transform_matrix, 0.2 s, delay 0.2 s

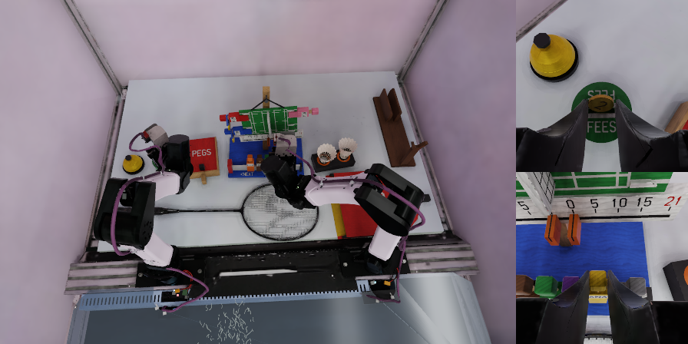R 341 -48 99, 95 -4 -31, -4 -100 3, 16. L 370 357 81, 68 63 -38, 67 -74 -2, 25. Camera -184 38 978, 47 -1 -88, -4 -100 -2
right matrix: 0.312 -0.036 0.949 0.341 0.014 -0.999 -0.042 -0.048 0.950 0.026 -0.311 0.099; gripper: 0.016
left matrix: 0.298 0.674 0.676 0.370 0.241 -0.739 0.630 0.357 0.924 -0.025 -0.382 0.081; gripper: 0.025

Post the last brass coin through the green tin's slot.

right matrix: 0.305 -0.028 0.952 0.339 0.017 -0.999 -0.035 -0.050 0.952 0.027 -0.304 0.096; gripper: 0.000
left matrix: 0.331 0.674 0.661 0.369 0.237 -0.737 0.633 0.355 0.913 -0.053 -0.403 0.070; gripper: 0.013
